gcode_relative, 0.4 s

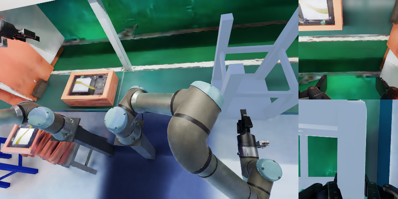R 108 -831 797, 100 -1 4, 4 0 -100, 42. L 375 277 1149, 48 0 -88, 2 100 1, 88. Camera -253 -540 1612, 47 22 -86, 10 -98 -19

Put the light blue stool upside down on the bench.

T1 G91 G1 X5.9 Y0.1 Z-22.8 A0.1 B-0.5 C0.5 S1.6
